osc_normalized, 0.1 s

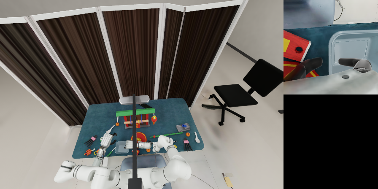R 295 133 37, 2 27 -96, 6 96 27, 30, tips 1 102 112, -9 126 137, -14 82 80, -29 82 69, -48 84 66. L 313 221 266, 35 -65 -67, 78 -19 59, 32, tips -4 95 113, 14 121 138, 14 82 76, 29 81 63, 47 85 58. Camera -106 -20 1255, 69 -2 -73, -7 -100 -4

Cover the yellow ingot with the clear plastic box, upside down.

[0.000, 0.000, 0.000, 0.000, 0.000, 0.000, 0.42, 0.000, 0.000, 0.000, 0.000, 0.000, 0.000, 0.000, 0.000, 0.000, 0.000, 0.000, 0.000, 0.000, 0.000, 0.000, 0.000, 0.000, 0.000, 0.000, 0.000, 0.000, 0.24, 0.000, 0.000, 0.000, 0.000, 0.000, 0.000, 0.000, 0.000, 0.000, 0.000, 0.000, 0.000, 0.000, 0.000, 0.000]
